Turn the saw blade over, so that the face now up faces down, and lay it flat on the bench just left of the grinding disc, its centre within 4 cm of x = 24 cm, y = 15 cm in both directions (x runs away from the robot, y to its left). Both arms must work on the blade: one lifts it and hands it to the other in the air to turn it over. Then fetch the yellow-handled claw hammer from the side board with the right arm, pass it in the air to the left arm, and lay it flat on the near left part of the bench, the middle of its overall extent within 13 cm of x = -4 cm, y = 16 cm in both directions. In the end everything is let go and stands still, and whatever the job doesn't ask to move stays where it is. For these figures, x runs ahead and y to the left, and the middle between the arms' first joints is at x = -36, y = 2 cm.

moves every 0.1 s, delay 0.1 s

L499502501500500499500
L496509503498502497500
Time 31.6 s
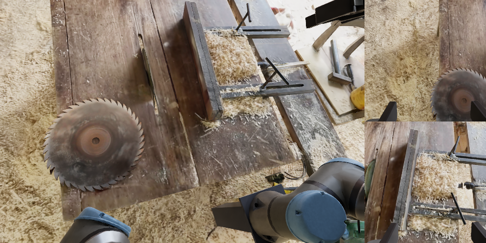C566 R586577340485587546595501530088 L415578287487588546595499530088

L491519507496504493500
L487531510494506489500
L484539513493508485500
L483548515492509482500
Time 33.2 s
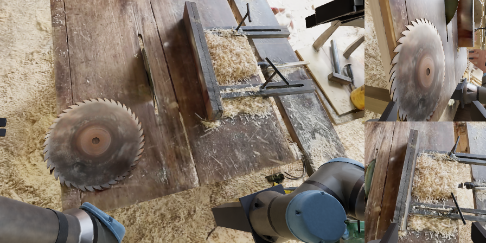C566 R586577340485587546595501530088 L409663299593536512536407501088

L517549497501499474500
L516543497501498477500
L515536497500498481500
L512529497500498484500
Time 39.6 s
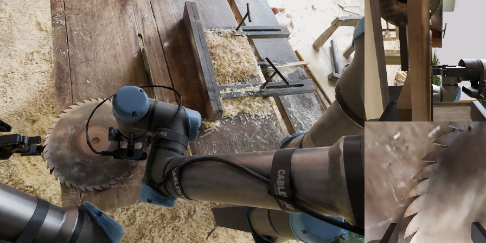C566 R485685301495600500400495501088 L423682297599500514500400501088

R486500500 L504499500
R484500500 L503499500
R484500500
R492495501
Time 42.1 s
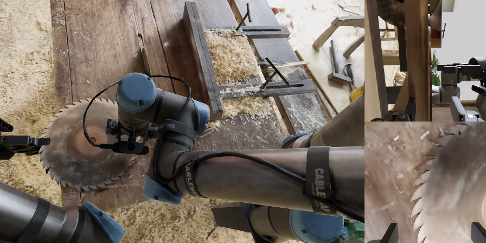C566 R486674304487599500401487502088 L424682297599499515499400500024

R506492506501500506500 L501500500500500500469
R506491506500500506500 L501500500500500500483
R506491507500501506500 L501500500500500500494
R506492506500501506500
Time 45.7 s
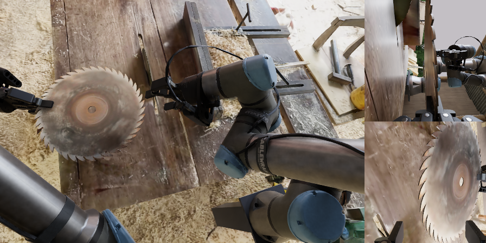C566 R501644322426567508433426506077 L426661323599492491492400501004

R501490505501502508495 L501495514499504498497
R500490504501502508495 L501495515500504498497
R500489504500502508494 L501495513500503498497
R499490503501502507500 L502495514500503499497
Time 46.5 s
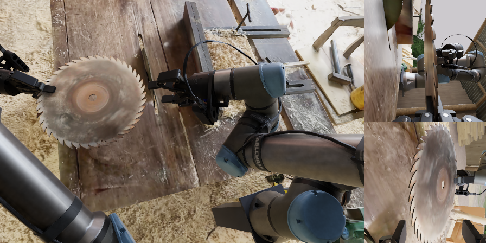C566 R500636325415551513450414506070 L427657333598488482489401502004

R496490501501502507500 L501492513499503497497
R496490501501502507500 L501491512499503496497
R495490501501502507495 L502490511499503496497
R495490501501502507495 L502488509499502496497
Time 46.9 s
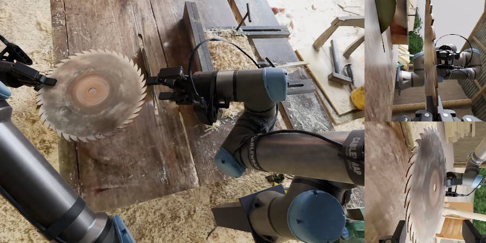C566 R499632326411542516458409506068 L428653338597484479485401503004

R495490501501502508494 L502487508499501496497
R495490501501502508500 L502486507499501495497
R495491501501502507500 L502486506498500495497
R495490501501503507500 L501485505498500495497
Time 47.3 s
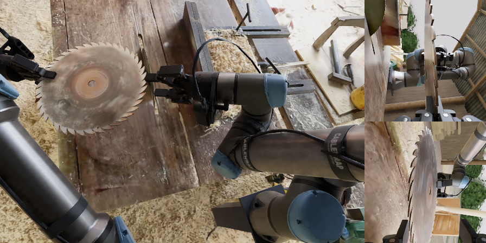C566 R497629326408534518466406506064 L429649340595480478480402504004

R495490502501503507500 L501485504498500495497
R495490501501502508500 L501485505499500495497
R497494501500501505500 L501491503499500496497
R498497500 L500496501
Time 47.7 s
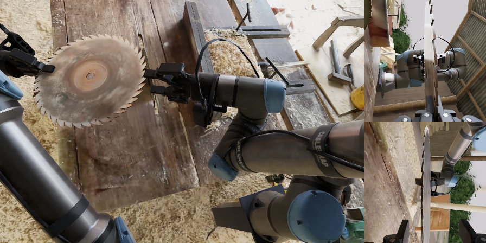C566 R495625326406526521475403506064 L429644341594474479475403506004

hold
hold
hold
R495501502500500500491
R489503503500500500491
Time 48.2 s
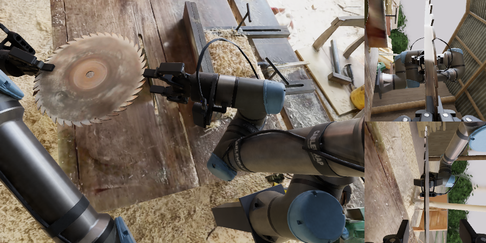C566 R494625327406526521475403506060 L429643341594474479474404506004

R485505504500500499491
R484505503500500499493
R485505504500500500494
R485505503500500500494
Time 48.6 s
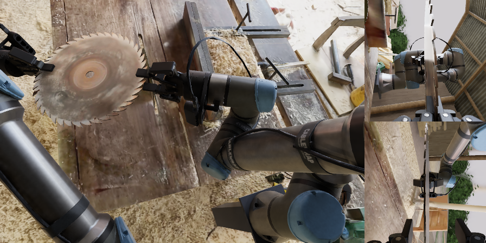C566 R489626328406526521475403506050 L429644341594473479474404506004

R485505504500500500494
R484505503500500500494
R485506504500500500494
R491504502500500500460
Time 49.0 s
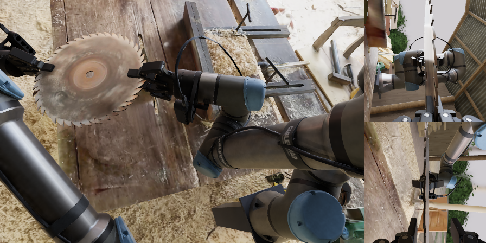C566 R484628329406526521475403506044 L429644341594473479474404506004

R496502501500500500460
R500501500500500500460
R500501500500500500472
R500500500500500500487
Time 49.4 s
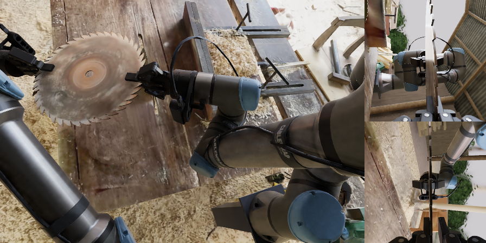C566 R483628329406526521475403506004 L429643341594473479474404506004

hold
hold
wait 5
R500500500479506505496 L500500501479506505497
R500500500458512510496 L500500501458512510497
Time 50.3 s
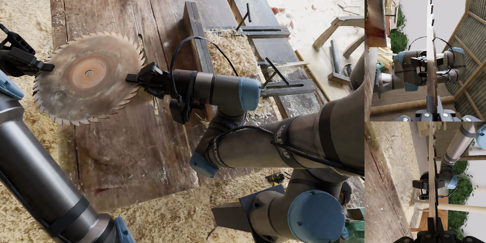C566 R483628329406526521476403510004 L429643341594473479475404510004

R500500500441516514496 L500500500441517514497
R500499500441516514496 L500500499442517514497
R500499500441516514496 L501500500442517514497
R500499501442516513496 L501500500442516514497
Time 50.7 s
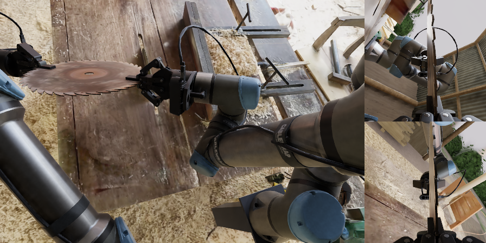C566 R483629329406526521503443582004 L429644341594474478503442581004

R500498501442516514496 L501500500441516514497
R500498501442516514496 L500499500441516514497
R500498500442516514496 L500498500441516513497
R500500500442516514496 L500499500442516513497
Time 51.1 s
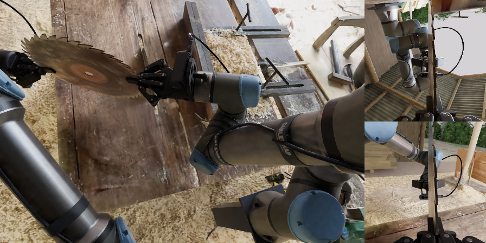C566 R483628329406526521523504597004 L429644341594474479523504597004

R500500500441516514496 L500500500441516513497
R500500500441516514496 L500499500441517514497
R500500500441516513496 L500499500441516514497
R500500500442516513496 L500499500442516514497
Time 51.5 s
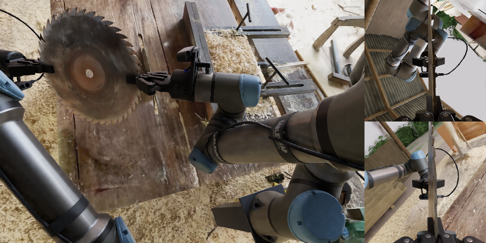C566 R483628329406526521534572561004 L429644341594474478534572561004

R500500500442516514496 L500498500442516514497
R500499500442516514496 L500498500442516514497
R500499500463511509496 L499499500463510509540
R500499500484505504496 L499499500484504504540
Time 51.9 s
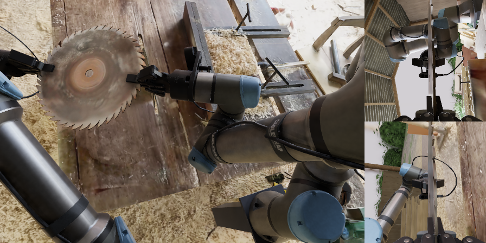C566 R483629329406526522526596494004 L429644341594474479525597494010

L500499500500500500540
L500499500500500500536
L500499500500500500525
L500499500500500500513
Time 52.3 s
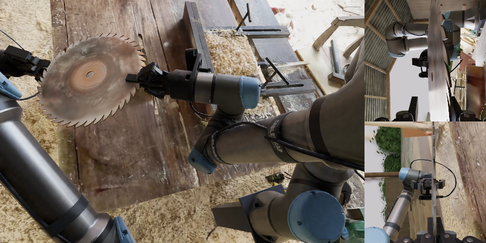C566 R483629329406526522525597494004 L429644341594474479526596494052

hold
hold
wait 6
R505499499 L494501502
R511497498 L489503503
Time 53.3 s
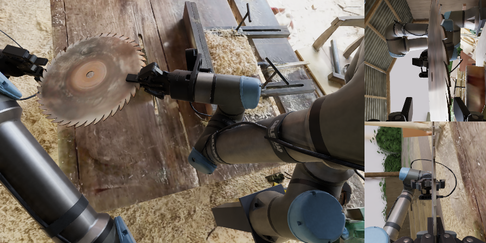C566 R484628329406526522525597494004 L429643341594474479526597494053

R515495497 L484505504
R515494496 L485507503
R508502499500503499496 L485502503
R502510501499506498496 L485498503
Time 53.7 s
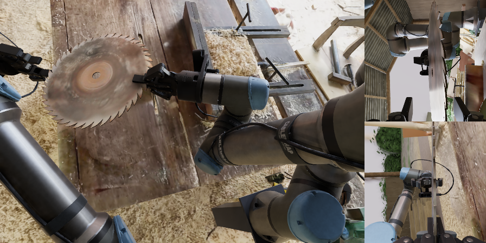C566 R489628328406526523526596493004 L423644343594474479525597495053

R497516504499509497496 L485495503
R497516503499509497496 L486496503
R495515504500508498496 L490493502
R494514505499507498496 L494490502
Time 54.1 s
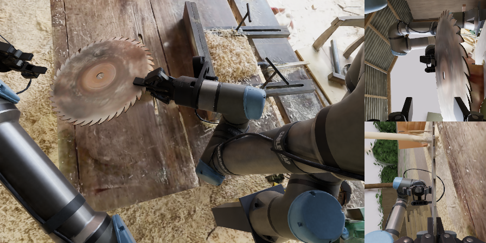C566 R488632329410529532528596490004 L418642344594474479525597495053

R493515506499506498496 L496487501
R493513505499506498496 L496487501
R491513506500505499496 L498485500
R490511507500504500496 L500485500
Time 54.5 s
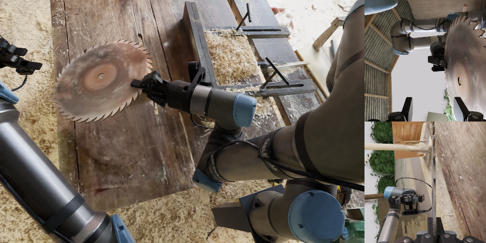C566 R485638331413532539529595487004 L417636344594474479526596494053

R490511508500503500496 L502483499
R491510507500503499496 L502485500
R490510507500503499496 L504486498496500501500
R489510508500503499496 L505487498494500501500
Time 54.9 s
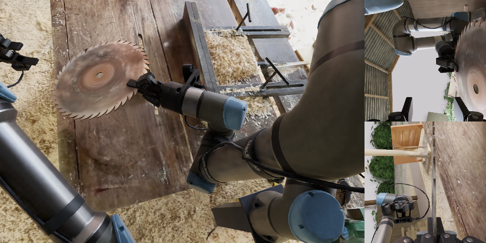C566 R482641334415532542529595486004 L418632344594474479526596494053

R489511508499503499496 L507486496492500502500
R490510508500503500496 L505488497493500501500
R490511508500503500496 L506491496491500502500
R490511508500503500496 L506495495490500502500
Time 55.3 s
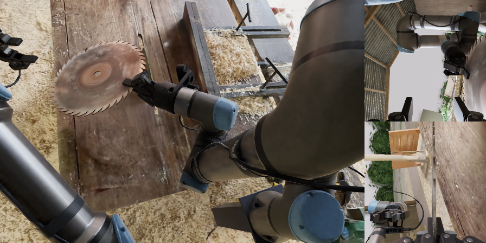C566 R478646337417533545529595484004 L421627342595473482523596482053

R489510508499503499496 L507496494489499503500
R490510507499503499496 L507497495490499502500
R490511507500503499496 L507498495489499502500
R490512508500503499496 L507499495489500502500
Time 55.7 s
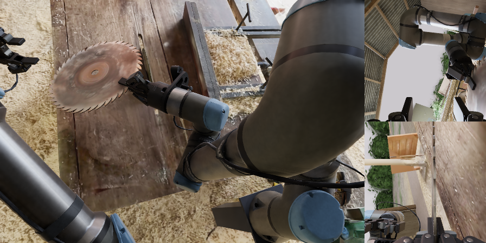C566 R475649339419534547529594483004 L423626341595474486521593471053

R489511508500503500496 L507500494488500503500
R490510507500503500496 L506500495490500503500
R493512505 L508500494487500503500
R495513504500502499496 L509499493485499503500
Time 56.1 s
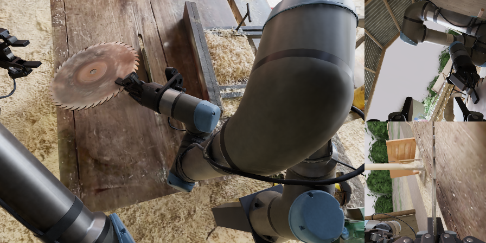C566 R472653342420534550529594482004 L425625339596475489518589459053

R496512503 L509499493486499503500
R498512502 L509499493485499503500
R498513501 L511499492483500504500
R499510500 L509499493486500503500
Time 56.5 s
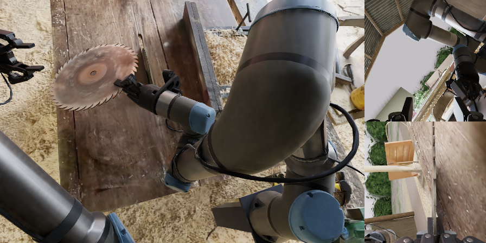C566 R471657342421534551529594481004 L429625336597477495516579441053

R500512500499500498514 L506499495489500502500
R501515499497500496514 L505501496491500502500
R502520499496500494514 L507500495488499503500
R502517499497500495500 L507500495490499503500
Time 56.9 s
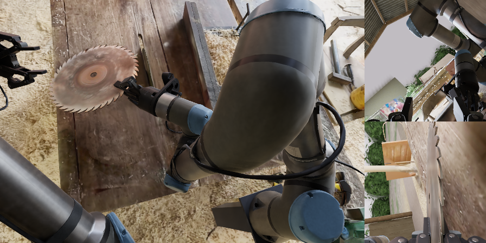C566 R471661342422538550532592479018 L432625334598480498513571431053

R502517499497500495517 L506499495490499502505
R502518498497500495517 L507500495489500502505
R503520498496500494517 L507500494488500502505
R503517499497500495505 L506500495489500502500
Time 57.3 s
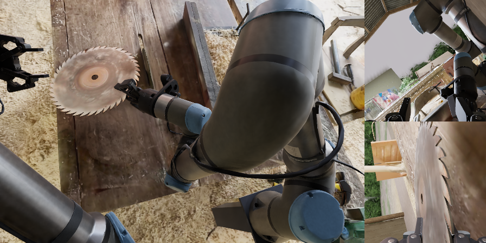C566 R472667342425545548538589475035 L434624332598482501512560421058

R502517499497500495518 L506500495490500502500
R502517499497500495517 L507500495489500502500
R502520499496500494517 L508500494488499503500
R502517499497500495505 L506500495490499502500
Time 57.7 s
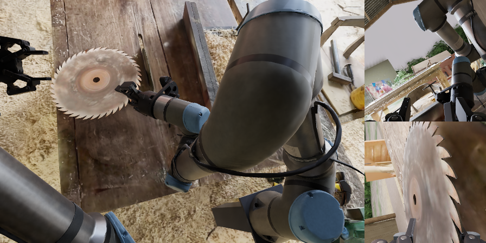C566 R473673341428551546543586472052 L437624330599485504510549413058

R506511496498500497500 L506499495490499502500
R510505493 L506500495489500502500
R514502491 L507500494488500503500
R512501492 L506500495490500503500
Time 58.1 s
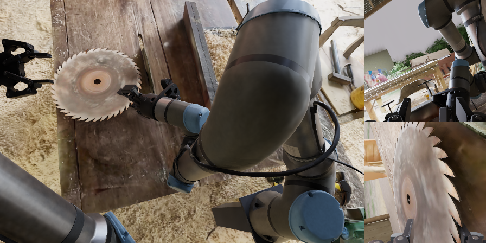C566 R476675339428553546544585471052 L439624328599488505509538408058

R512499492 L506500495490500502500
R512499491 L507500495489499502500
R514499491500500499500 L508500494488499502500
R512499492 L507499495490499502500
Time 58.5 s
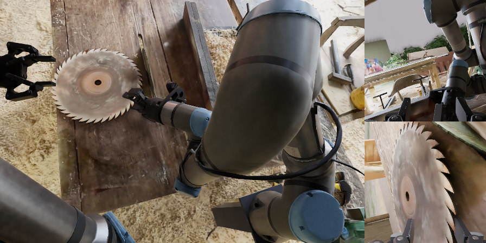C566 R480674336428553546544585471052 L442623326599492507509526404058

R509495494500501496500 L506499495489500502500
R506490496499501494500 L506499495489500502500
R506487496499501493500 L507499494488500503500
R506489497499500494500 L506499495490500502500
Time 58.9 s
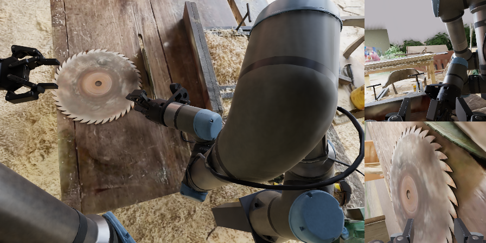C566 R483671334432557546549582470052 L444623324600496508509512401058

R505489497499500494500 L507496496491500502500
R503487499499500493500 L507492496493499501500
R503485499499501493500 L509488496493499502500
R502487499500501494500 L508490496494500502500
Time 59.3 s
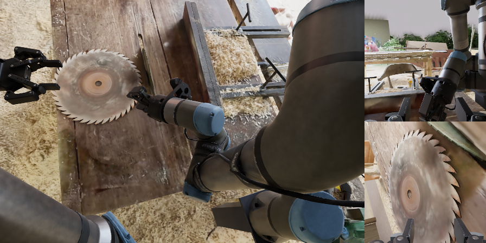C566 R484666334436562545554578469052 L447620323600498509509503400058

R502488498499501494500 L506489498496500501500
R503488498499500493500 L505487498
R503485498499500493500 L505484499
R502486499499500494500 L505486499
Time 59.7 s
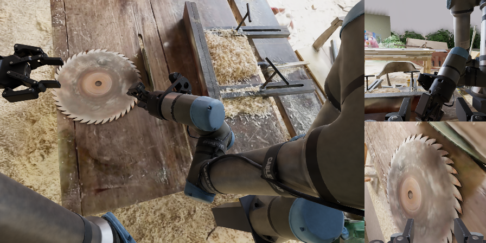C566 R485661333442567545560573468052 L448615322600499509509500400058

R501492499500500496500 L503492500
R500497500 L502497500
hold
R501502500
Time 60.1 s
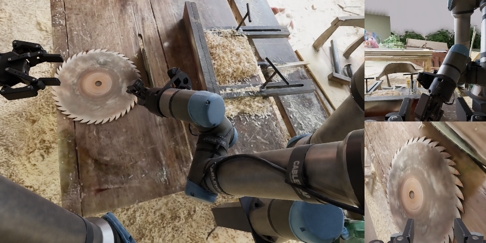C566 R485659333444569545562571468052 L449613322600500509509500400058

R501502500
R501502500
R501502500
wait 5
R502500502500501500500
R508498509500502499500
R519494519500504497500
R531490530500506496500
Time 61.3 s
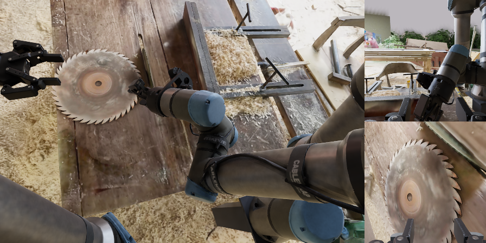C566 R490659337447571547563569466052 L449613322600500509509500400058

R541485537500508495500
R553484543499510494500
R565480545499512492500
R578479546498513492500
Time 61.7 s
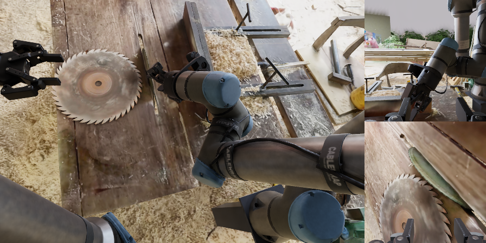C566 R510654352460576552564563457052 L449613322600500509509500400058

R589476543498514491500
R600475538497515491500
R608473529496516490500
R616473520495516491500
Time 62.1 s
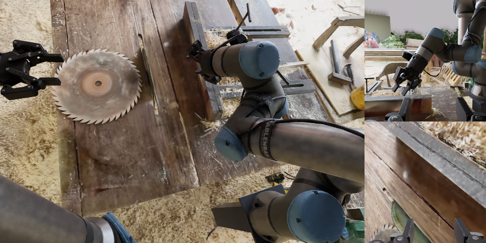C566 R542647364478581554563554444052 L449613322600500509509500400058

R620473507494516491500
R622474494493516492500
R620474480492517492500
R617474468492517493500
